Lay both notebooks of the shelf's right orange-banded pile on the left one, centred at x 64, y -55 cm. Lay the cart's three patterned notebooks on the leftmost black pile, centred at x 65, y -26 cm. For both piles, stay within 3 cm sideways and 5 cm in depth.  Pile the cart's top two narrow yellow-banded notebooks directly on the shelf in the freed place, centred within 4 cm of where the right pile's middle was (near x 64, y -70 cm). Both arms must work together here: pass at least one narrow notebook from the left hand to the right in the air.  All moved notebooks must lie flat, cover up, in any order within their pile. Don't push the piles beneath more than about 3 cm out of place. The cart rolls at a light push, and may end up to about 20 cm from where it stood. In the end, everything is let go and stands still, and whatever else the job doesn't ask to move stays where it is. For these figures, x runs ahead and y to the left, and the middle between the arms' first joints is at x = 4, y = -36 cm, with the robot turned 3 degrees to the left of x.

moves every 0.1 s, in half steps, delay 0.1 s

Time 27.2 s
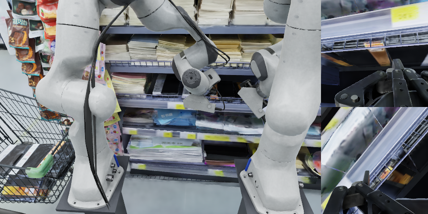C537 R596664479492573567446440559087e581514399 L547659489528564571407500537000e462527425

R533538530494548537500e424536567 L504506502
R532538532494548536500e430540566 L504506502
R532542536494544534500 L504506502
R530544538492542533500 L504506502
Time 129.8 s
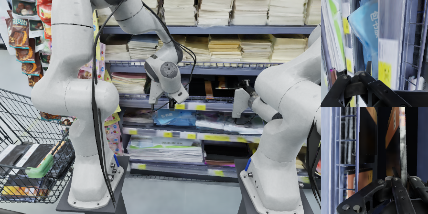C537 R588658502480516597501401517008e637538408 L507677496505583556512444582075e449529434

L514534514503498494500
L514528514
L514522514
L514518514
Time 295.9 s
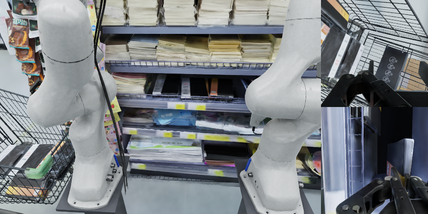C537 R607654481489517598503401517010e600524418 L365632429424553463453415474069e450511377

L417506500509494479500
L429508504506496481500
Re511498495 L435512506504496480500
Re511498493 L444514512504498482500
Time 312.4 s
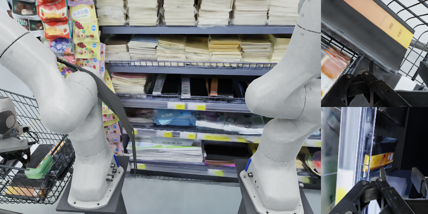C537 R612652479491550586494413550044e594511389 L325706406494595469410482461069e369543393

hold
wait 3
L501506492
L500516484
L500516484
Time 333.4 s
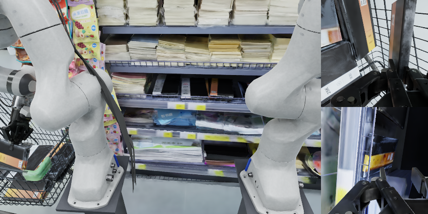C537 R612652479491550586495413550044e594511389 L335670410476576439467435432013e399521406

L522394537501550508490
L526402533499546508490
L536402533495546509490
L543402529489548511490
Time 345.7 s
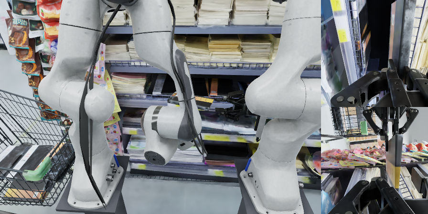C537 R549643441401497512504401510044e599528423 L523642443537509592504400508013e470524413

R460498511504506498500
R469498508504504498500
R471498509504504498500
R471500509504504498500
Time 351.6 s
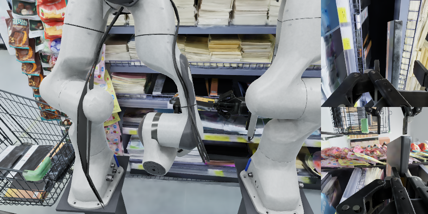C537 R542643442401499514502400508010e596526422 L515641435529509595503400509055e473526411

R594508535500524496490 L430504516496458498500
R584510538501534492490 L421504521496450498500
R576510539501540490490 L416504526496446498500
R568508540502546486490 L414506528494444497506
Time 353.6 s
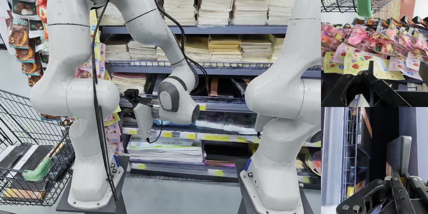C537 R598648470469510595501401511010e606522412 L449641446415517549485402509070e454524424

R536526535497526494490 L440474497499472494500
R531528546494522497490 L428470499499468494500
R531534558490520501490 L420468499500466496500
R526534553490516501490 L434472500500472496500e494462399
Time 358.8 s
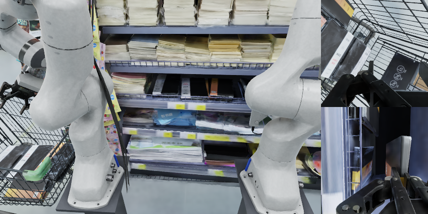C537 R606654481489515598502401515010e605524416 L339634426439570462441428463070e437510385

hold
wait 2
R504506517496500502490
R506512533494500501490
R508516551492500501490
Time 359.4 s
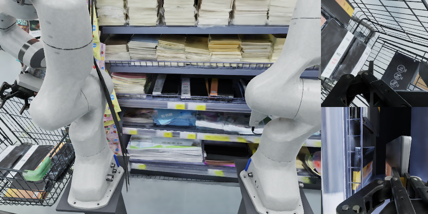C537 R606654481488516598502401516010e605524416 L339634426439570462441428463070e437510385

R512518566492502503490
R512518568491502505490
R509518563491502507490
R506518555491502507490
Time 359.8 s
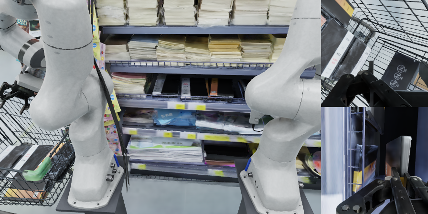C537 R608656488488520597500402520010e604524416 L339634426439570462441428463070e437510385

R502518549491502507490
R501518546493502507490
R501518544493502507490
R500516536495502505490
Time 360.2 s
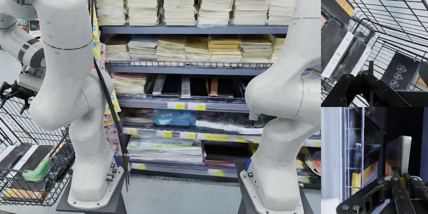C537 R608658492488523597501403523010e603524417 L339634426439570462441428463070e437510385

R500518534495502505490
R500518532493502505490
R499520528493502507490
R498520530493502507490
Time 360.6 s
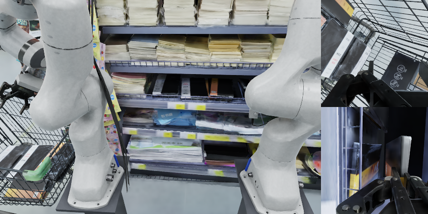C537 R609658495488525596501403525010e602524417 L339634426439570462441428463070e437510385

R498520532493502507490
R498520532493502507490
R498520534493502507490e500512518
R496518530495502505490e502512516
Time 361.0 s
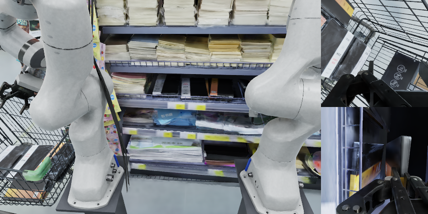C537 R609659497488527596501404527010e602524417 L339634426439570462441428463070e437510385

R497516524495502505490
R502516518497504506490
R506516515497504506490
R507514513499504506490
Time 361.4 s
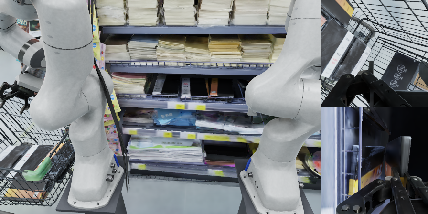C537 R608660499487528595501404529010e602524417 L339634426439570462441428463070e437510385

R505514513499504506490
R503514512499504506490
R501512510
R499508506
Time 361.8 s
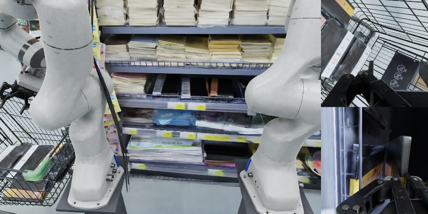C537 R609661500488529595503404529010e602525418 L339634426439570462441428463070e437510385

R500504502
hold
R498496498
R498496498
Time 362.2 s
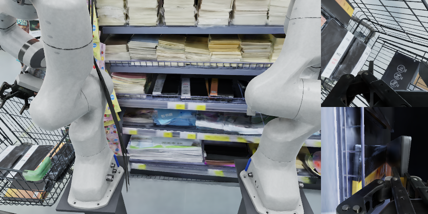C537 R609662501488529595504405530010e603526420 L339634426439570462441428463070e437510385

R498496498
R498496498
R498496498
R498496498
R498496498
R498496498
R498496496498500496514
R498496496495500493506
R499498490491500491509
R498500484487498490500
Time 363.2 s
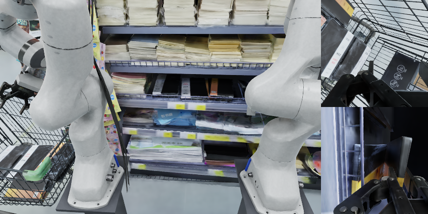C537 R609662501489529595504405530017e602526419 L339634426439570462441428463070e437510385

R498502480483496488506
R501504476480496485500
R501506474476496485500
R501506472476496485500
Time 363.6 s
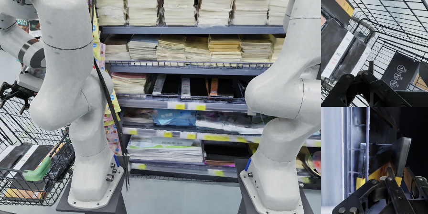C537 R609663499489536593501407536022e601524417 L339634426439570462441428463070e437510385

R501502472475496487500
R504498470477496489500
R504492468481498492505
R504486466485498494505
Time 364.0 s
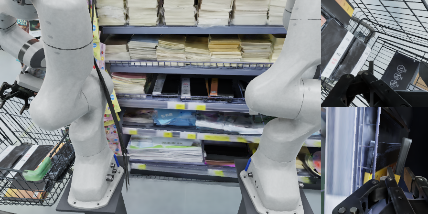C537 R609665496490546588497411546022e599521413 L339634426439570462441428463070e437510385

R504470452488498497510
R505454438492498497507
R508432412498496498517
R511414389504496498511
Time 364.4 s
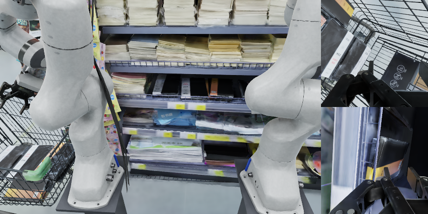C537 R610663492491550586496414550032e597518409 L339634426439570462441428463070e437510385

R513426407506498501510
R510444433
R502466462
R500482480
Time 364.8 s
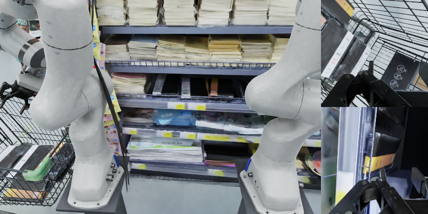C537 R611653481492548587496412548044e595512393 L339634426439570462441428463070e437510385

R501494488
R505498491
R507500491
R509498493
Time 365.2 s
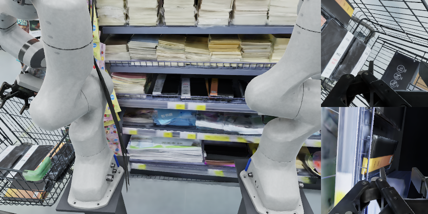C537 R610652479490547588496412547044e594512390 L339634426439570462441428463070e437510385

R506498497
hold
hold
hold
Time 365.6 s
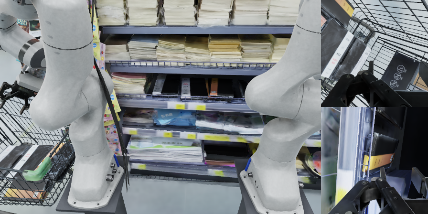C537 R612652479490548587495412548044e594511389 L339634426439570462441428463070e437510385

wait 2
L496504502502496500500e493500505
L486512502512480497500e476500515
L469524504525458497500e448502532
L443542507539432495500e409506552
L412562510551406494500e367514569
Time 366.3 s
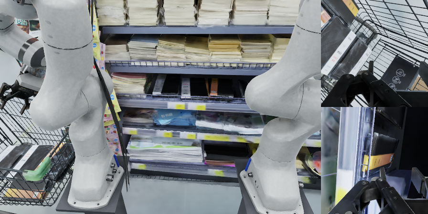C537 R612652479490548587495412548044e594511389 L340635426444573460446432451070e435510386

L384588506559384493500e325526580
L359614503563364493500e293546584
L337638497563350497500e273568580
L322656489560340501500e263592564
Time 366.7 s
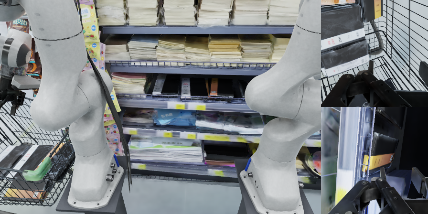C537 R612652479490548587495412548044e594511389 L331640425466584458478450416070e423511391

L315668478556336505500e263614542
L313672464548338506500e276630522
L319668448539346507500e298640502
L328658437531358508500e326640489
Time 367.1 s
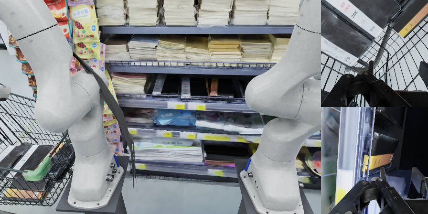C537 R612652479490548587495412548044e594511389 L309662420501596473560478423070e391523398

L347640435525378509500e357632481
L370614440517402508500e392614479
L399582456511432507500e423586483
L425548471505460509500e453556488
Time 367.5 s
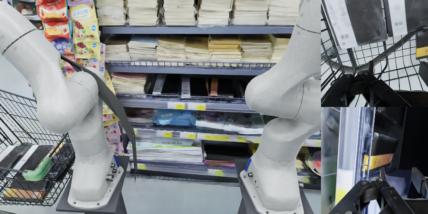C537 R612652479490548587495412548044e594511389 L293681411513599490594485469070e372539396

L446524483501480508500
L457510487501490508500
L463504486501494508500
L468506484499496506500
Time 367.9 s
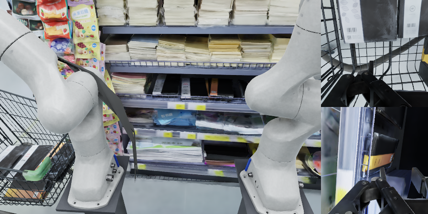C537 R612652479490548587495412548044e594511389 L289685411513599492597485480070e368544396

L470506482499496506500
L472508483499498506500
L478508483
L488508486
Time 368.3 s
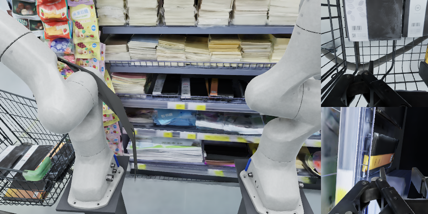C537 R612652479490548587495412548044e594511389 L286685410511599493597488482070e368544395

L495504493
hold
hold
hold
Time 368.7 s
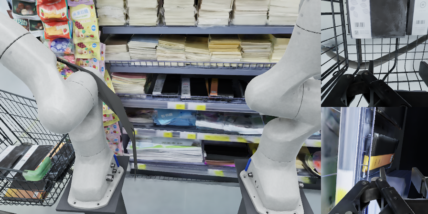C537 R611652479490548587495412548044e594511389 L284686409510599493598488482070e367545395

hold
L504498500
L504498502
L504498502
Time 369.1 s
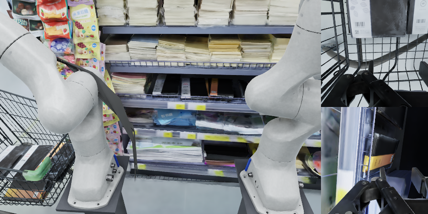C537 R611652479490548587495412548044e594511389 L284686408510599493598489482070e367545395

L504498500
L504498500
L502498498
L502498498
L495526491492500501500
L486554482486500502500
L477580477477500503500
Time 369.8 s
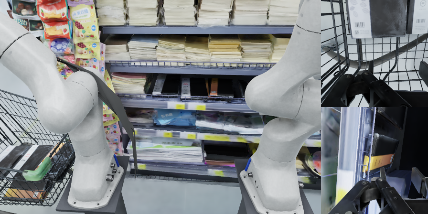C537 R611652479490548587495412548044e594511389 L284687408510599491597488481070e366546396

L469600476475500505500
L460610479473500507500
L458612479473498507500
L464612482475498507500
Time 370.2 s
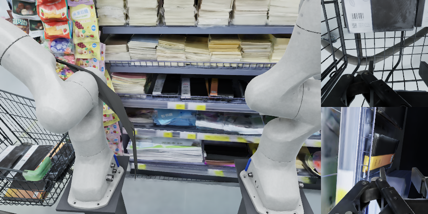C537 R611652479490548587495412548044e594511389 L283698405509598480597487480070e363554401

L470610482475498507500
L475598487479498508500
L479592487483498506500
L483584490487498507500
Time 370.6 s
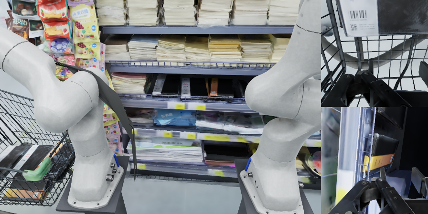C537 R611652479490548587495412548044e594511389 L282711403507595471597487481070e360566406

L483568488491498507500
L483560488493498505500
L485552488496498504500
L485546490
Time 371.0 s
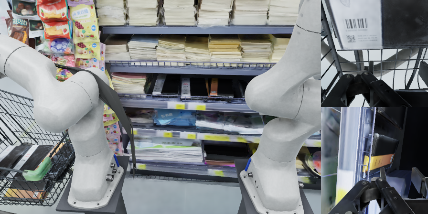C537 R611652479490548587495412548044e594511389 L282721402506594467597487481070e358574409

L487538492
L489534495
L489532495
L489530495500496504500
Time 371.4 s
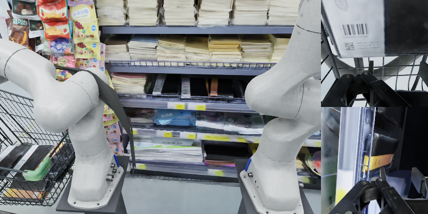C537 R611652479490548587495412548044e594511389 L282726401506594466597487480070e357579409

L489530495500496504500
L491532495500496504500
L491530495500496504500
L491524495500496504500
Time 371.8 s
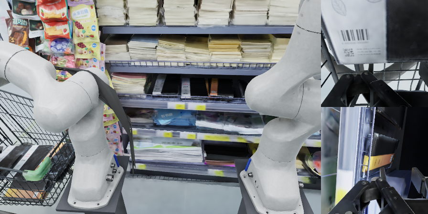C537 R611652479490548587495412548044e594511389 L282729401506594466597487480070e357581409

L491518493500494504500
L489514493500494504500
L489510495
L491510495
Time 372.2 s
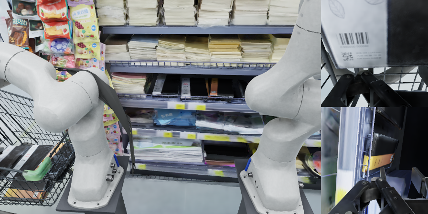C537 R611652479490548587495412548044e594511389 L282730401505594466597487481070e357582409

L493510495
L496510498
L498508498
L500508498
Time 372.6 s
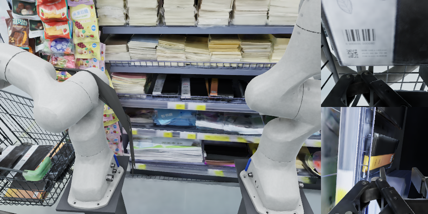C537 R611652479490548587495412548044e594511389 L280730401505594466598489482070e357583409

L502508498
L502508498
L502508498
L502508498
L502508498
L502508498
L502508498
L502508498
L503500508506500499500
L504490519510500497500
L504488531517498496500
L509488543521498494500
L512488554527498493500
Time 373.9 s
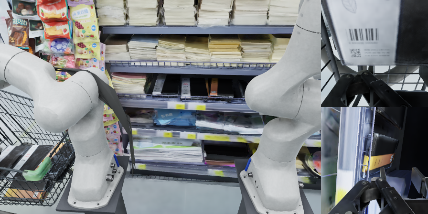C537 R611652479490548587495412548044e594511389 L280731402505595468598489483070e356583408

L517488560529500493500
L520490565529500491500
L522490565531502492500
L526492572531502492500
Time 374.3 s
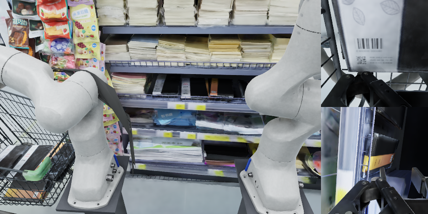C537 R611652479490548587495412548044e594511389 L280731407507597478598490484070e355583404

L527492576531502492500
L529492578531502492500
L500500500500500500500
L500500500
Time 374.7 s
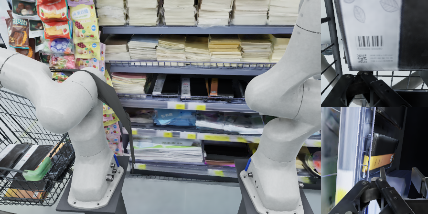C537 R611652479490548587495412548044e594511389 L280731409508598484598489484070e354582401

L496500496
L496500496
hold
hold
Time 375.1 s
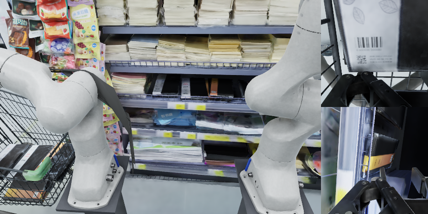C537 R611652479490548587495412548044e594511389 L280731409508598484598489485070e354582401

hold
hold
hold
hold
hold
